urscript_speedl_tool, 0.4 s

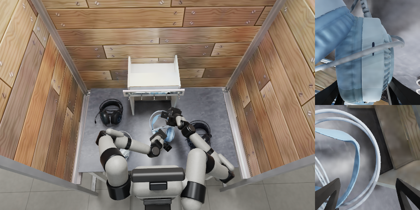R 94 1181 573, -46 71 54, 27 -46 84, 74. L 21 1274 464, -7 84 53, -72 33 -61, 52. Camera 1394, 1 88 48, 100 -2 0

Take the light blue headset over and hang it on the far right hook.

speedl(in_tool([0.000, 0.000, 0.000, 0.00, 0.00, 0.00]), a=5) # right
rq_move(47) # right
speedl(in_tool([0.005, 0.001, 0.000, 0.00, 0.00, 0.00]), a=5) # left
rq_move(223) # left
